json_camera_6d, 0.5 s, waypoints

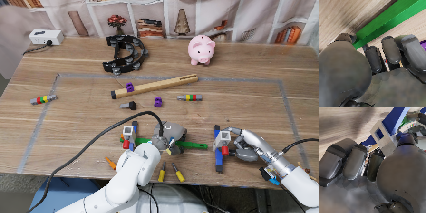R 215 131 766, -87 19 46, -9 84 -53, 30, tips -38 -145 234, -37 -186 234, -9 -140 134, 11 -142 126, 27 -153 114. L 84 141 805, 28 53 80, 10 -84 53, 16, tips -37 156 225, -37 179 225, -13 148 138, 9 151 137, 24 157 119. Camera 786, 0 -53 -85
{"right": {"position": [0.215, 0.131, 0.766], "rotation": [0.488, 0.499, 0.717, -0.088, 0.845, -0.528], "gripper": 0.030, "thumb": [-0.038, -0.145, 0.234], "index": [-0.037, -0.186, 0.234], "middle": [-0.009, -0.140, 0.134], "ring": [0.011, -0.142, 0.126], "little": [0.027, -0.153, 0.114]}, "left": {"position": [0.084, 0.141, 0.805], "rotation": [-0.955, 0.070, 0.289, 0.098, -0.844, 0.527], "gripper": 0.016, "thumb": [-0.037, 0.156, 0.225], "index": [-0.037, 0.179, 0.225], "middle": [-0.013, 0.148, 0.138], "ring": [0.009, 0.151, 0.137], "little": [0.024, 0.157, 0.119]}}

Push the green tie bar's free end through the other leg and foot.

{"right": {"position": [0.215, 0.140, 0.771], "rotation": [0.483, 0.506, 0.715, -0.099, 0.843, -0.530], "gripper": 0.000, "thumb": [-0.038, -0.145, 0.234], "index": [-0.037, -0.186, 0.234], "middle": [-0.009, -0.140, 0.134], "ring": [0.011, -0.142, 0.126], "little": [0.027, -0.153, 0.114]}, "left": {"position": [0.084, 0.144, 0.805], "rotation": [-0.955, 0.071, 0.288, 0.098, -0.841, 0.533], "gripper": 0.000, "thumb": [-0.037, 0.156, 0.225], "index": [-0.037, 0.179, 0.225], "middle": [-0.013, 0.148, 0.138], "ring": [0.009, 0.151, 0.137], "little": [0.024, 0.157, 0.119]}}
